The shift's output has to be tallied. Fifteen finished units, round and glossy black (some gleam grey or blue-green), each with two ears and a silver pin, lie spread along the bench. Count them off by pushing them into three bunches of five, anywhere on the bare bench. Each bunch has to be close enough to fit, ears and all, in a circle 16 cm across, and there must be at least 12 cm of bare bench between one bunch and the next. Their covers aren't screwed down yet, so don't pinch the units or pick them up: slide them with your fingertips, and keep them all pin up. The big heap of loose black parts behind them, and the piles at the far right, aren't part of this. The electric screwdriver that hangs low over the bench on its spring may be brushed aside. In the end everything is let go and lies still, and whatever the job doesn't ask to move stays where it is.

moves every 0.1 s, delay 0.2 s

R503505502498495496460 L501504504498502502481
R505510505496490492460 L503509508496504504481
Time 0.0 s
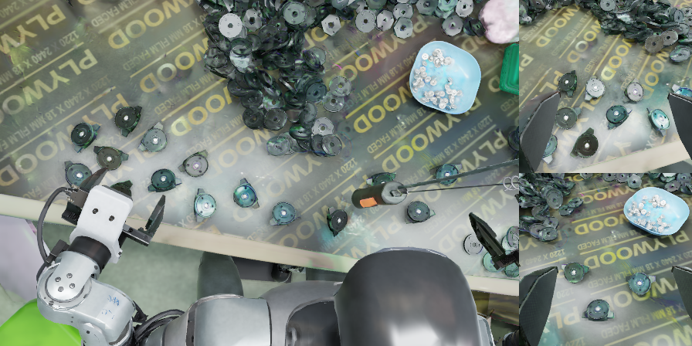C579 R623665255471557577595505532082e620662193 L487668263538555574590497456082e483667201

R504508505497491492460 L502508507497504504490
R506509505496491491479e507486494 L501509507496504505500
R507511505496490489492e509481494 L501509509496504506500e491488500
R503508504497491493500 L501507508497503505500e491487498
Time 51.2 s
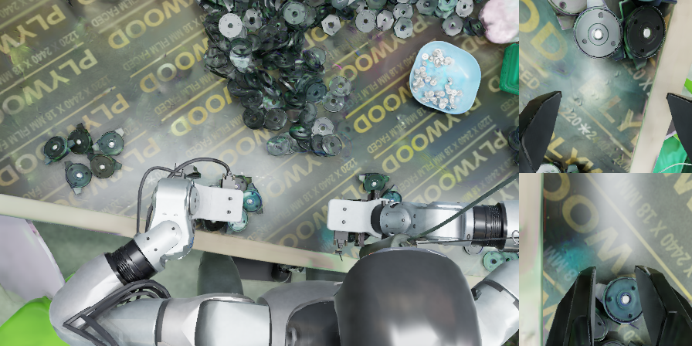C579 R574705250467594503511500599027e622636245 L508706256517599497492499400080e473655221

L501518500500497501500e502504503
L500518500499497501500e502504504
L500518497498496501500
L501516497498496501500
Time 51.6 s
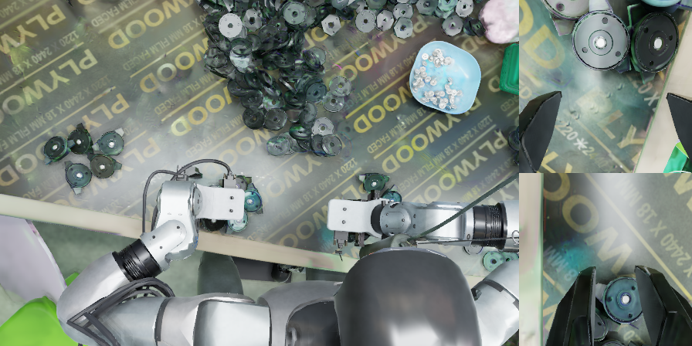C579 R574705250467594503511500599027e622636245 L508711256516599499495500400080e474658222

L507510498
L511505500
L514502499
L515501496
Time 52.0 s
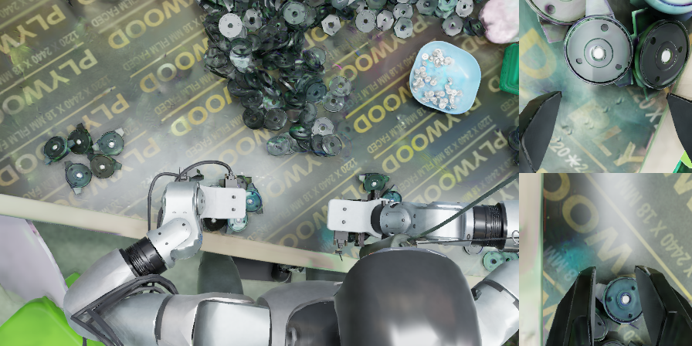C579 R574705250467594503511500599027e622636245 L511715256516599499499499400080e476661223

L515501496
L512501497
L499480498
L486460498
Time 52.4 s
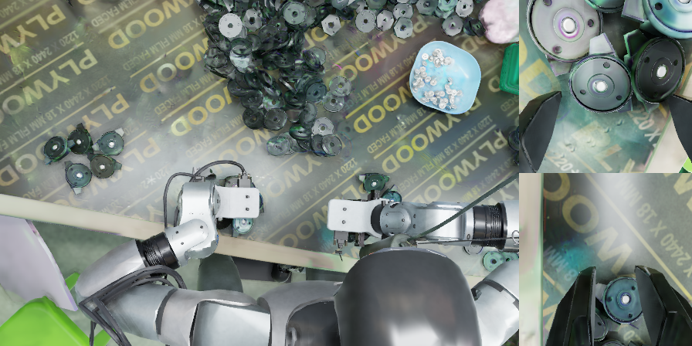C579 R574705250467594503511500599027e622636245 L516716256516599499499499400080e478663227

L489465500
L498483499
L502496499
hold
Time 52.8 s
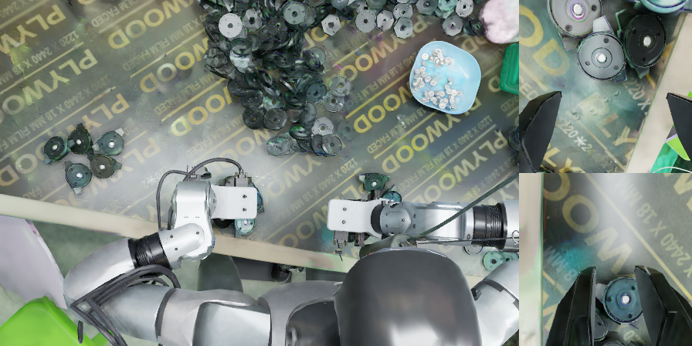C579 R574705250467594503511500599027e622636245 L513706256515599499499499400080e475659228

hold
hold
hold
hold
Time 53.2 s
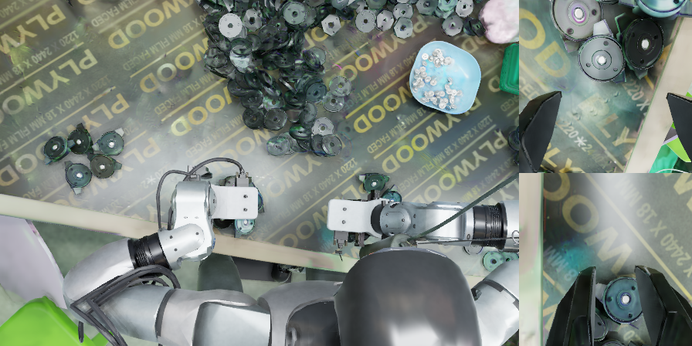C579 R574705250467594503511500599027e622636245 L513706256515599499499499400080e475658228

hold
hold
R516489507501500506540 L493489503500500497500
R532478512501500512540 L485478506500500495500
R541470517503499517540 L481469509501501493500
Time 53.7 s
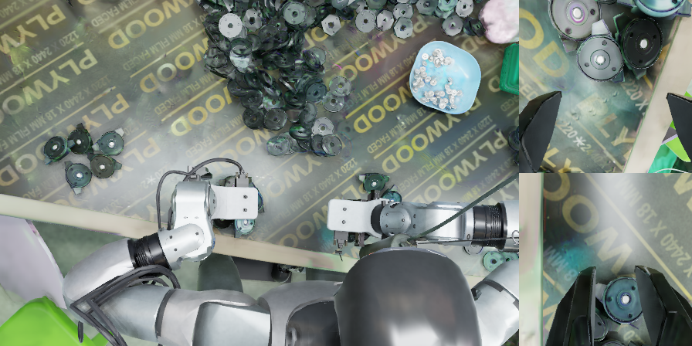C579 R575704250465594502512502599041e624633240 L512705255516599498499498400080e475657226

R536468513502495520521 L482466514503500492500e490476483
R538468515503495520509 L481465514503500492500e492478485
R539467516503495519500 L481465514502500491500
R542467518504497519500 L481465514503500491500
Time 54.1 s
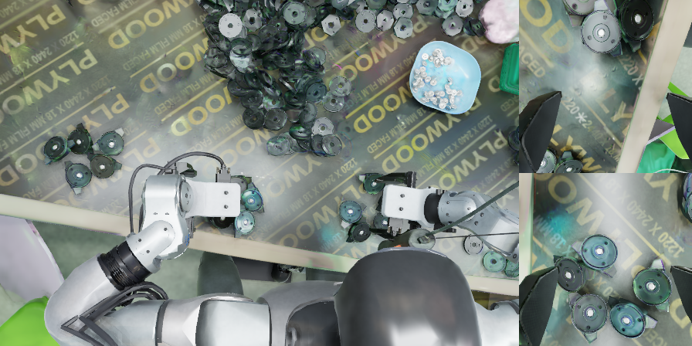C579 R589695256449586506515502599081e631625226 L506696256522597496499496400080e472652220

R545466520504500519500 L479466513502499492500
R531476516503501512500 L486478508501499495500
R515486511503501505500 L494488505501499497500
R504494504 L499496503
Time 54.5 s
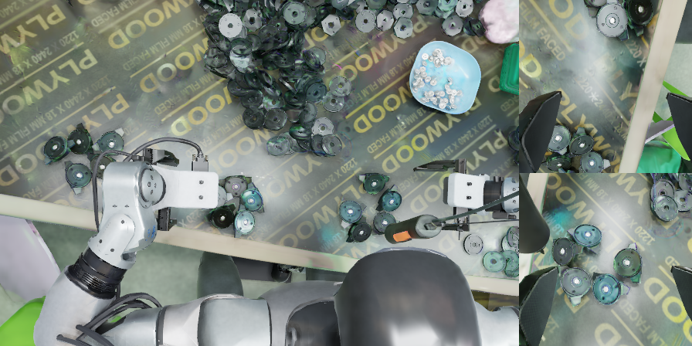C579 R605685262430571505511503599081e631624222 L498684260531595497498498400080e471647217

R502497504 L498498501
R502497504 L498499501
R502497504 L498500501
R501498503
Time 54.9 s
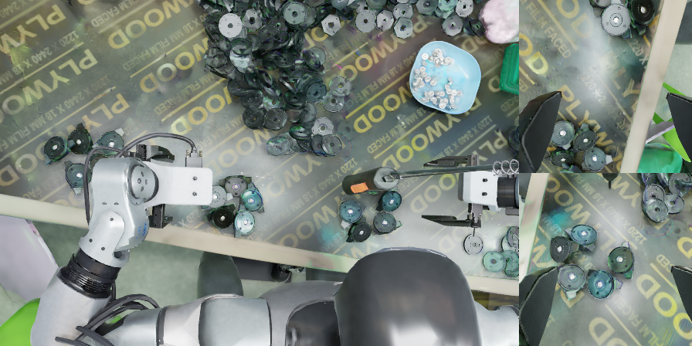C579 R605684262429571505510503599081e631624223 L499683261532595498498499400080e470646217

R501498502
R501499502
hold
hold
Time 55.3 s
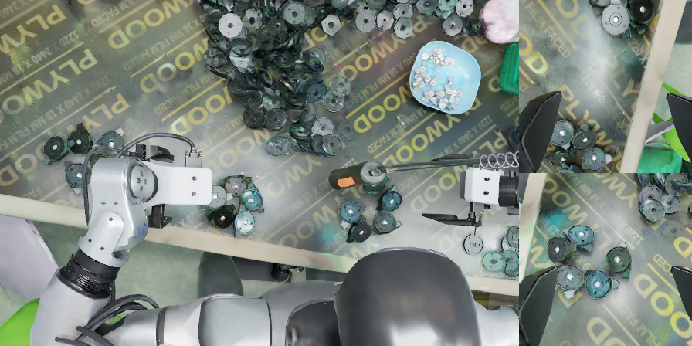C579 R605684263429570506511502599081e631624223 L498683261532595498498498400080e470645217

hold
hold
hold
hold
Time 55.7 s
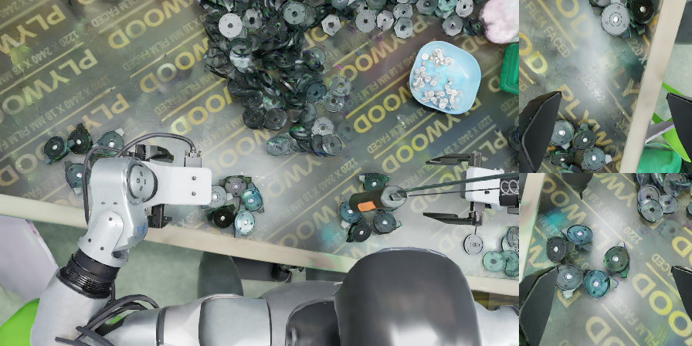C579 R605684263429570506511502599081e631624223 L498683260532595498499498400080e470645217

hold
hold
hold
hold
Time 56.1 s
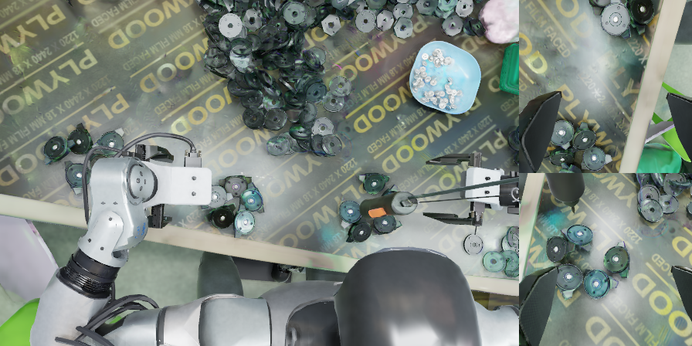C579 R605684263429570506511502599081e631624223 L498683260532595498499498400080e470645217

hold
hold
hold
hold
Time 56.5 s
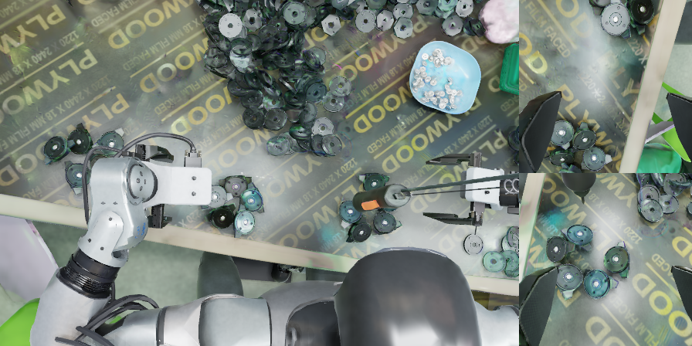C579 R605684263429570506511502599081e631624223 L498683260532595498499498400080e470645217

hold
hold
hold
hold
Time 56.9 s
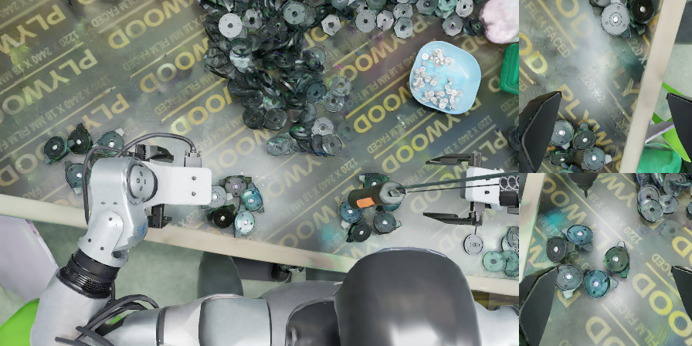C579 R605684263429570506511502599081e631625223 L498683260532595498499498400080e470645217

R499500500501498500500e500501501
R498503500502493498500e500503504
R497507499503486495500e500507508
R498512498504479491500e499511512
R499515500505475489500e498514515
R501517503507471487500e497517517
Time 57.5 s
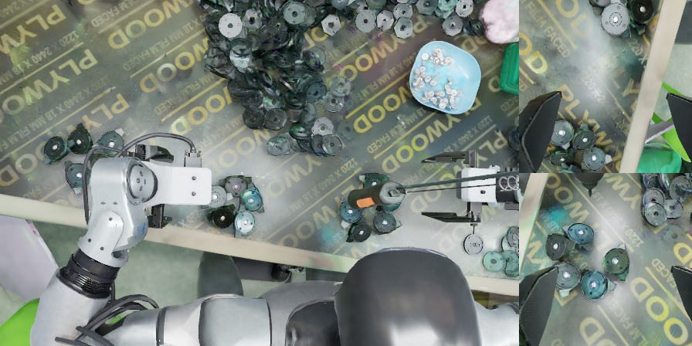C579 R604685263431573499497499600081e631627226 L498683260532595498499498400080e470645217

R504520505508470486500e496519518
R507521507508471484500e494521518
R509522509508473484500e493522516
R511521511508476484500e492522515
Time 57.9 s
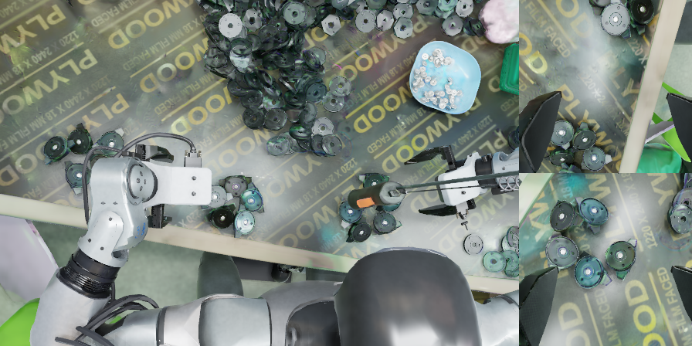C579 R603692265446582483461494592081e630634232 L498683260532595498499498400080e470645217

R512521512508479485500e491522513
R513519511506483485500e491520511
R513517509505486487500e491519509
R512514508504490489500e492515507
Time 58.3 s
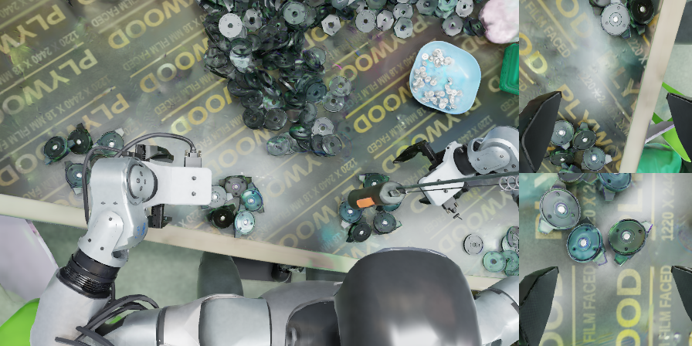C579 R605700268465591477437496578081e627642237 L498683260532595498499498400080e470645217

R510511506502493491500e493512505
R507507504501495494500e495507504
R504504501501497496500e498503502
R503501500
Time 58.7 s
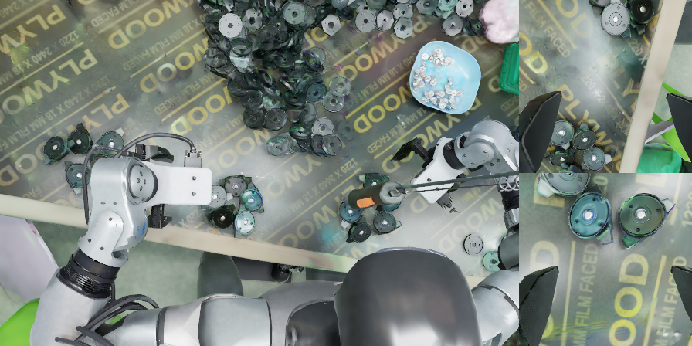C579 R607703270476594477430500572081e624646239 L498683260532595498499498400080e470645217

hold
hold
hold
hold
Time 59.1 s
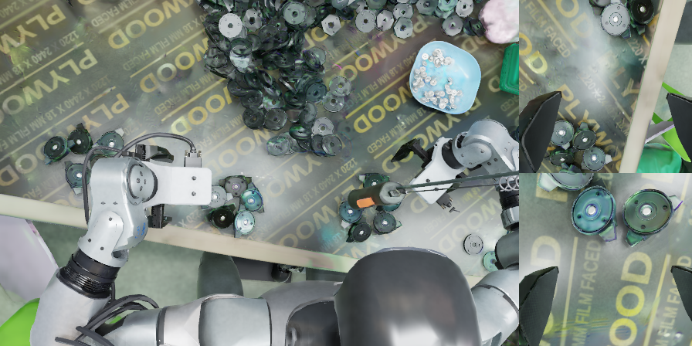C579 R608704270478595477429501571081e624647239 L498683260532595498499498400080e470645217

hold
hold
R499506500500498500482
R498512500500496500482
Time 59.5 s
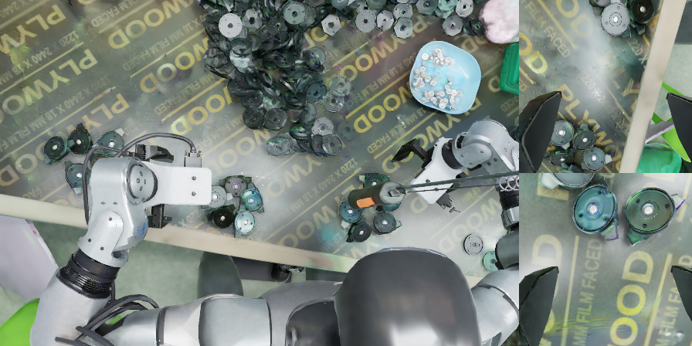C579 R608704270479595477429501570081e624647239 L498683260532595498499498400080e470645217

R497516500500494500490
R497517499500494500500
R498517499500494500500
R498517498499493500500e490502511
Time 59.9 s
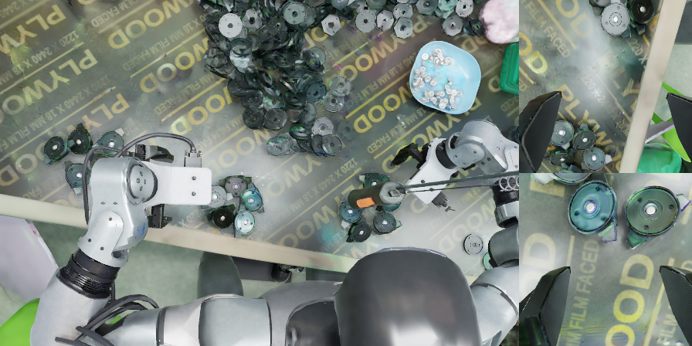C579 R607709271480595476425501567064e622649241 L498683260532595498499498400080e470645217

R498517498499493499500e489502511
R499516496499494499500
R496512490499496499500
R494505487
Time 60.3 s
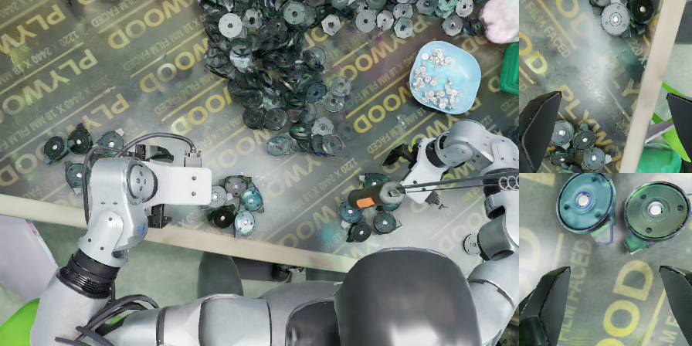C579 R606713271481595476421500562064e619650244 L498683260532595498499498400080e470645217

R489502485
R487500487
R485500488
R488500490
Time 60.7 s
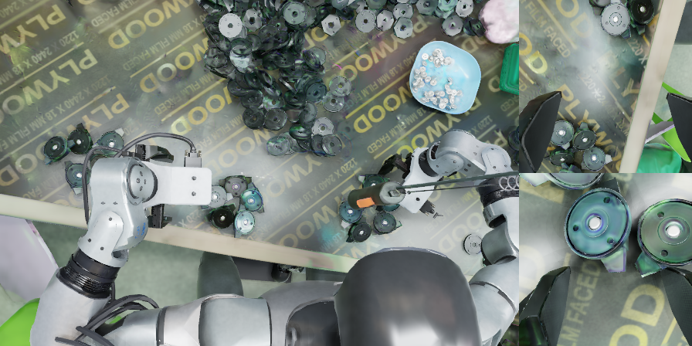C579 R604715266483595475420502560064e621651241 L498683260532595498499498400080e470645217

R497479500
R505459510
R503466509
R497485502498500503500
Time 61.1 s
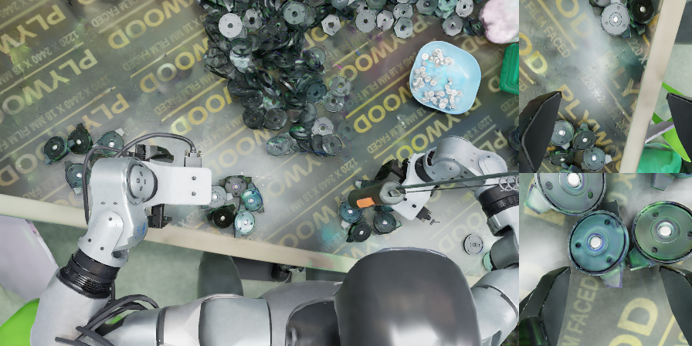C579 R604709267485596476420502560064e624649238 L498683260532595498499498400080e470645217

R496497498498500502500
R497499499
R497499499
R497499500
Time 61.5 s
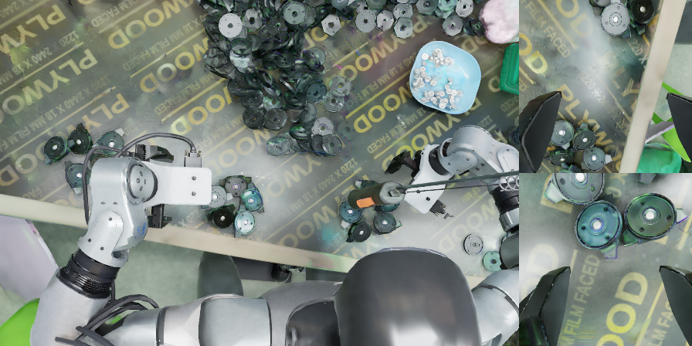C579 R604705267483595475420502560064e624646239 L498683260532595498499498400080e470645217

R498500500
hold
hold
R500491500500504503518
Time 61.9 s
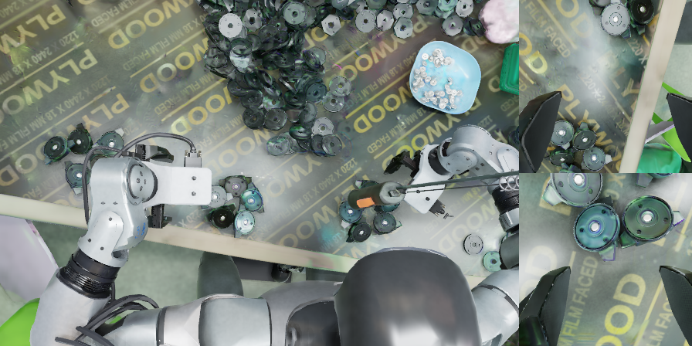C579 R604705267483595475420502560064e625645239 L498683260532595498499498400080e470645217

R501481500501509504518
R501474500501512505510
R500474500500513506500
R500474500500513506500e508478490
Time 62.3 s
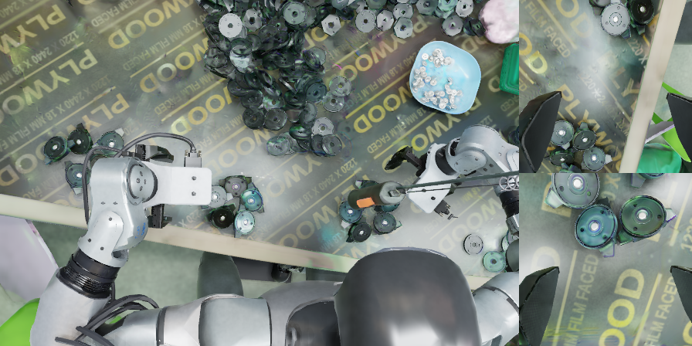C579 R605700267478595477425498567081e626642237 L498683260532595498499498400080e470645217

R501474500500514506500e507476489
R501475498500514506500
R499477497499514506500
R499484499500509504500
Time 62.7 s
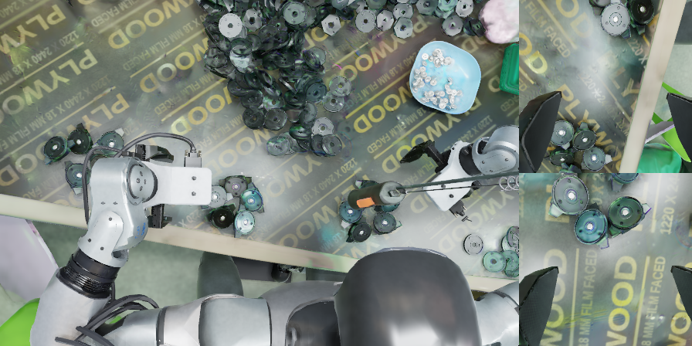C579 R606691268470594482436494576081e629636234 L498683260532595498499498400080e470645217

R498493501500504502500
R500498501
R501499501
hold
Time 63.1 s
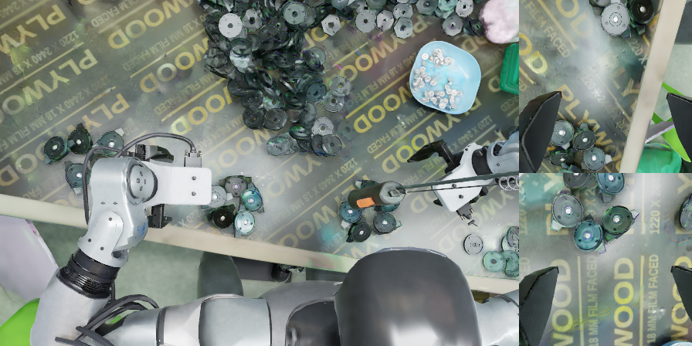C579 R605687267464592484443492582081e630632231 L498683260532595498499498400080e470645217

R501499501
hold
hold
hold
hold
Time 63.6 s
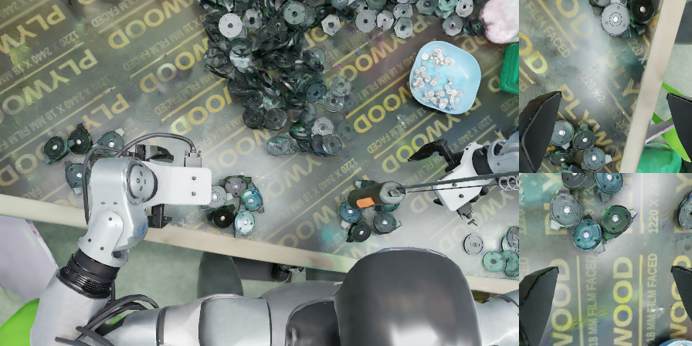C579 R606686267464592485444492582081e630632231 L498683260532595498499498400080e470645217

hold
hold
hold
hold
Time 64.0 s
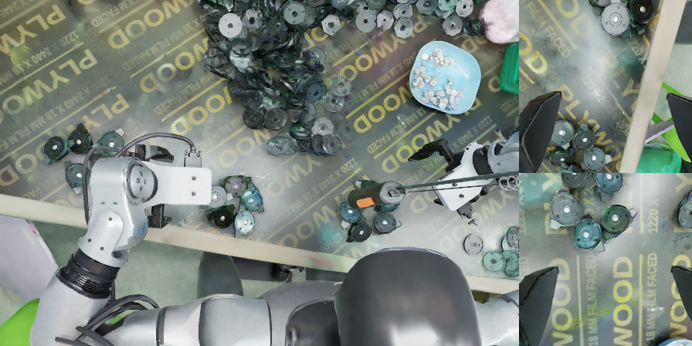C579 R606686267464592485444492582081e630632231 L498683260532595498499498400080e470645217

hold
hold
hold
hold
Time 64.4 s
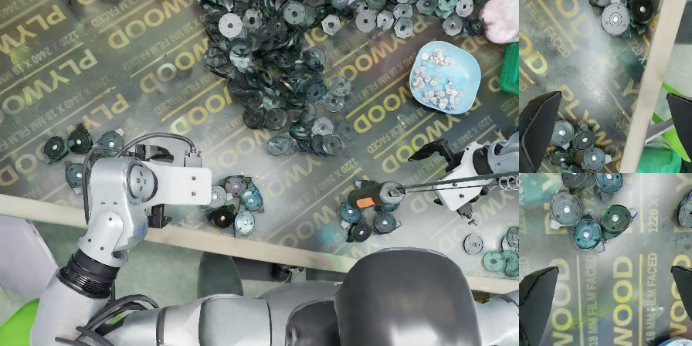C579 R606686267464592485444492582081e630632231 L498683260532595498499498400080e470645217

hold
hold
hold
hold
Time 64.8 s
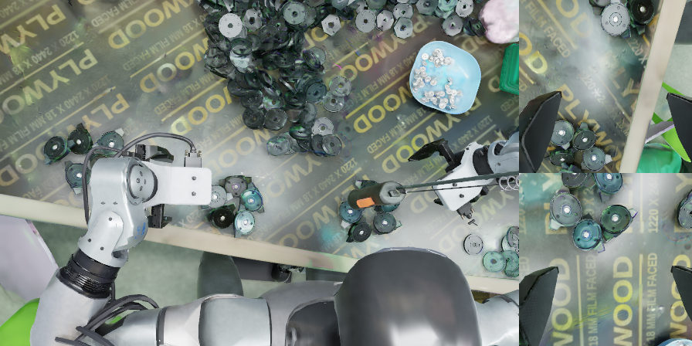C579 R606686267464592485444492582081e630632231 L498683260532595498499498400080e470645217

done
